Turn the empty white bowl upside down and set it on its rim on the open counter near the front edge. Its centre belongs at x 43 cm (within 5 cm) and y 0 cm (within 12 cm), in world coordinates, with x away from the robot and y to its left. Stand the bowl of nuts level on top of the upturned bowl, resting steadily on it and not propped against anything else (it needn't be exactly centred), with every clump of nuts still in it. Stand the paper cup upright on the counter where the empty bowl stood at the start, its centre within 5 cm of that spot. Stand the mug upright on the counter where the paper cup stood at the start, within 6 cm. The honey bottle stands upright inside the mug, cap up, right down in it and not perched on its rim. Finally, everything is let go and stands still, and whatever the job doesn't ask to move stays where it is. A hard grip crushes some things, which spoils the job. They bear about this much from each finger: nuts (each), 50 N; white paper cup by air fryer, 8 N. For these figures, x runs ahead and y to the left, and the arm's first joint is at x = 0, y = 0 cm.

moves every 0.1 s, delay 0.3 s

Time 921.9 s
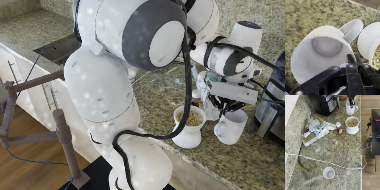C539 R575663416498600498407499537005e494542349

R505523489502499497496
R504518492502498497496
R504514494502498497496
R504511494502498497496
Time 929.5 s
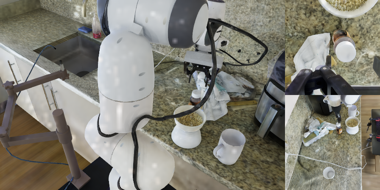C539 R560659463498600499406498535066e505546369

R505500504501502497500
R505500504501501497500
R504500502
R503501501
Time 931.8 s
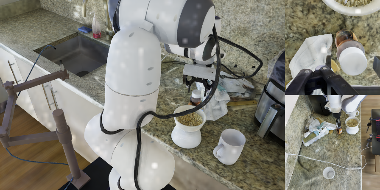C539 R561674464500600500406500535066e509548374

hold
R500499499500501500460
R500499499500501500460
R500499499500501500460
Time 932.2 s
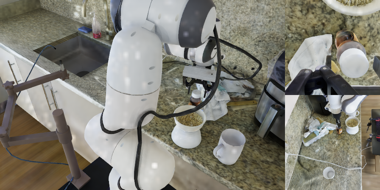C539 R561675464500600500406500535066e510549375

R500499500500501500460
R499499500500500500460
R499499499500500500460
R499499499500500500460
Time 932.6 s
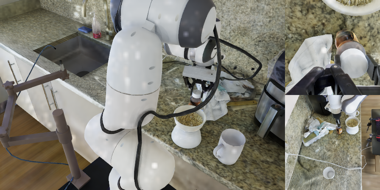C539 R561675464500600500407500536042e510549375

R499499499
R499499499
R499499499
R499499499
R493493501
R487486502
R482466503
R480447504
R489430500
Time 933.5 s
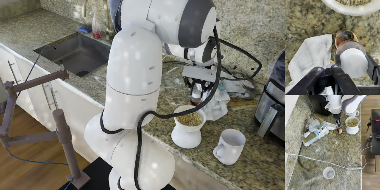C539 R561675464500600500407500536041e510549375

R500420498
R512420493
R520423490
R525434482
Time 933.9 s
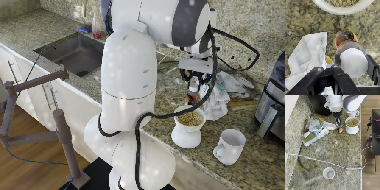C539 R557667465501600500406501535041e506547372

R527442478500499503490
R524453472500498503490
R521460470500498504490
R517467466500498504490
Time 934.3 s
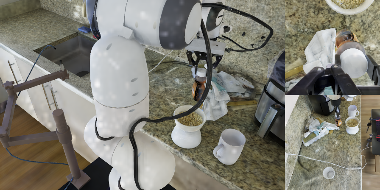C539 R563644461503600500407503537041e500544363

R515471463501498504490
R513474461501497503490
R511477458501497503490
R509480455501497503490
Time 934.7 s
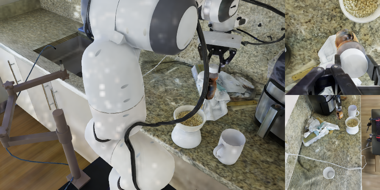C539 R570635453503600499407503538041e498543359

R509482453501497503490
R509484453502498503490
R509488453502498502490
R509493453501497502490
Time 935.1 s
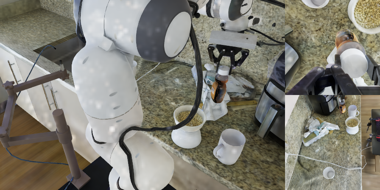C539 R576629440502600499407503538041e495543353

R508496453501497502490
R509502454501497501490
R510507454
R510509457
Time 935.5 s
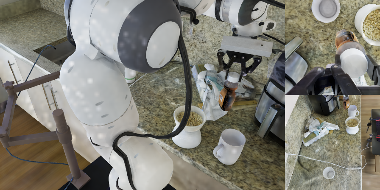C539 R580627426501600500407501538041e491542347

R509506469
R508507477501497499490
R507507483501497498490
R508508486501497498490
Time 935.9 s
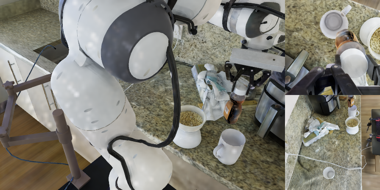C539 R583631413499600499407499538041e488543343

R508507487501497498490
R508504489501498498490
R507502492501498498490
R506501494501498498490
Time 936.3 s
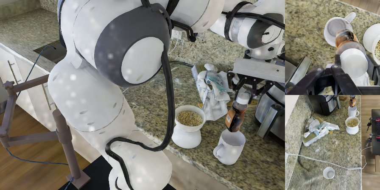C539 R584635407499600499407499538041e488543342

R506502496501497498490
R506502496501497498490
R507503496501497498490
R507500496501498498490
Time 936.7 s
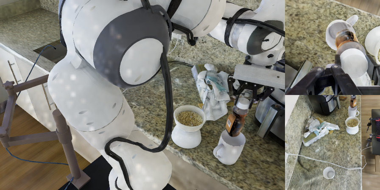C539 R584639405499600499407499538041e488543341

R507498497501498498490
R507495498501498498490
R507494498501498498490
R507493498501498498490
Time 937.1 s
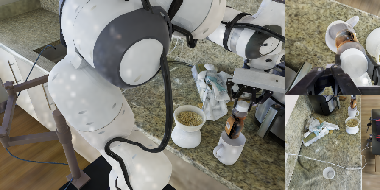C539 R584641405499600499407499538041e488543341

R507493498501498498490
R506494498
R504495500
R502496501
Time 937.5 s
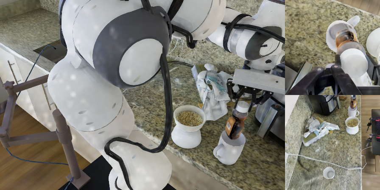C539 R585641404499600500407500537041e488543341

R501497502
R501498502
R501499502
hold
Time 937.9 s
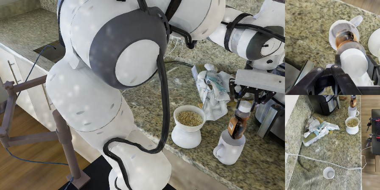C539 R586640404501600500407501536041e487543341

hold
hold
hold
R500509501
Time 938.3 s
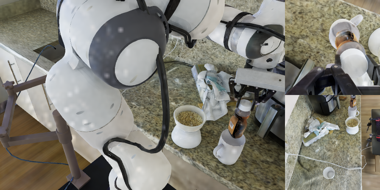C539 R586639404501600501407501536041e487543341

R499516501
R499529501
R500541501
R499549501
R499553500
R499551500
R499546500
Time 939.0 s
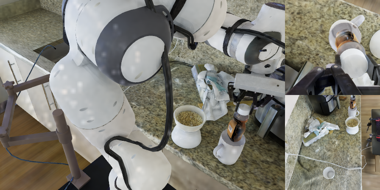C539 R586646404501600500407501536041e489543343

R499539499
R498532499
R498526499
R498521499
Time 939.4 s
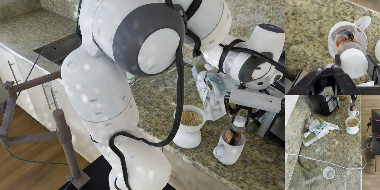C539 R586660405501600499407501536041e494542347

R498518499
R498516499
R498514499
R497514499
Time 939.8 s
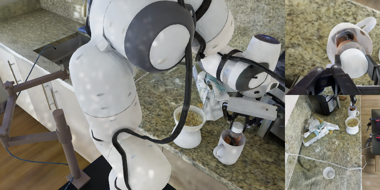C539 R586666405501600499407501536041e498543350

R497514499
R497513499
R497510499
R497507499
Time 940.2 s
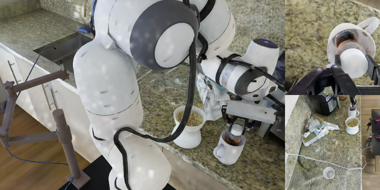C539 R587670405501600499407501536041e500543351

R497505499
R497504499
R496503499
R496502500
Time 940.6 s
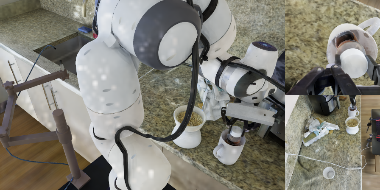C539 R587672405501600498407501536041e501543352

R497500501
R497499502
R498498503
R498498502
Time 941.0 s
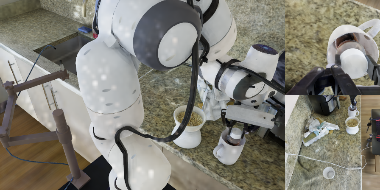C539 R586673404501600500407501536041e501543352

R499498501
R500498500
R500498499
hold
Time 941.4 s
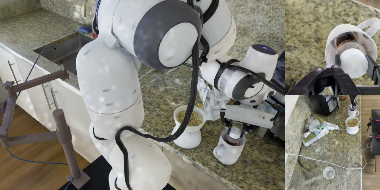C539 R586673405501600500407500536041e501543352

hold
hold
hold
hold
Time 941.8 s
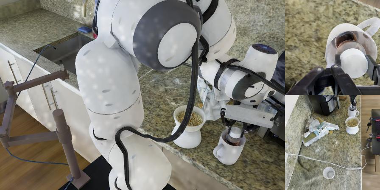C539 R586673405501600501407501536041e501543352

hold
R500500500499500501525
R500500500499500501525
R500500500499500501525
R500501500499500501517
R499502499499500501507
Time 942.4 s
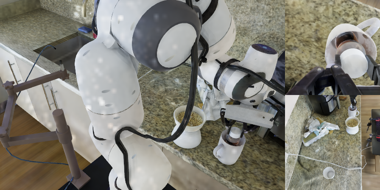C539 R586673404501600501407501536045e500543352

R499503499
R499503499
R500502500
R500502500
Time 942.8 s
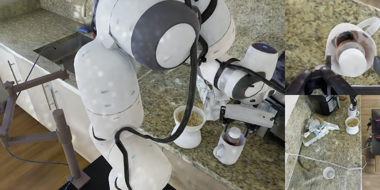C539 R586672405501600501407501536066e500543351

R501502500
R501502501
R502502501
R502494501
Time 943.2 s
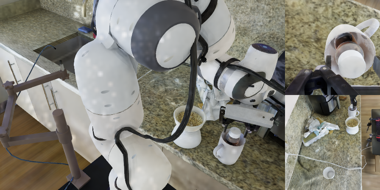C539 R585672404500600500407500536066e500543351

R501486501
R500470500500500500523
R497457498500500499523
R492452495501500499521
R487453492501500498510
R484463490
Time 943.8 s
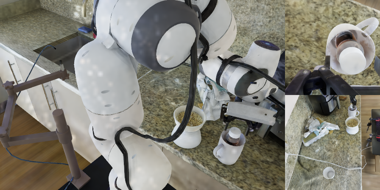C539 R586671405499600500407500536069e500543351

R484472489
R487484491
R490493492
R493499493
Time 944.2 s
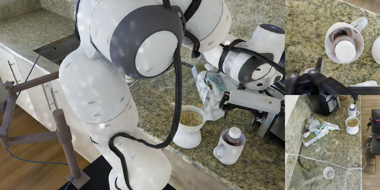C539 R584657404499600501407499536090e493543345

R494501493
R495500494
R496499495
R498498497
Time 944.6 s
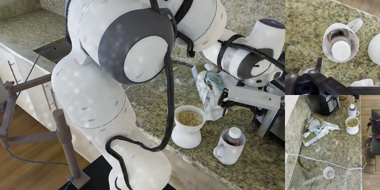C539 R583654403499600501407499536090e489543343

R500498498
hold
R502501499
R503501500
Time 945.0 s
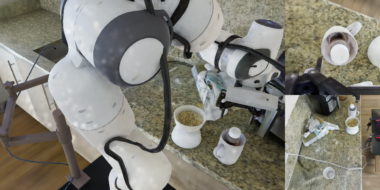C539 R581654402500600500407500536090e488543342

R503502500
R503501501
R503501501
R502502501
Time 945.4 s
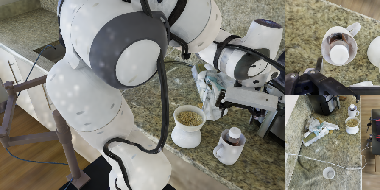C539 R581654402500600500407500536090e487543341

R502502501
R501502501
R501502501
hold
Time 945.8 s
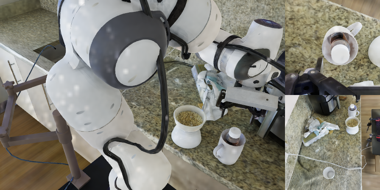C539 R581654402501600500407501536090e487543341

hold
hold
hold
hold
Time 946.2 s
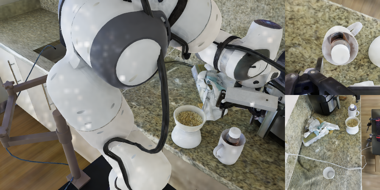C539 R581654402501600500407501536090e487543341

hold
hold
hold
hold
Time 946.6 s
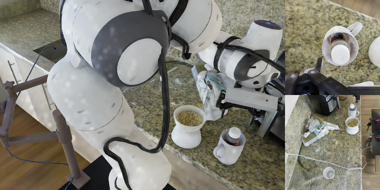C539 R581654402501600500407501536090e487543342

hold
hold
hold
hold
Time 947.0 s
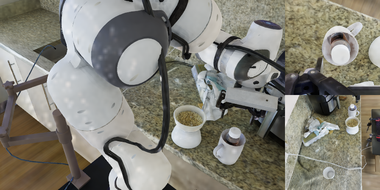C539 R581654402501600500407501536090e487543342

hold
hold
hold
hold
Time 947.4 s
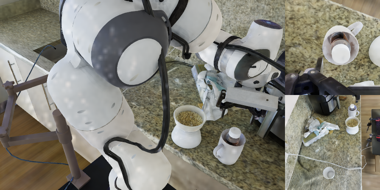C539 R582654402501600500407501536090e487543342

done
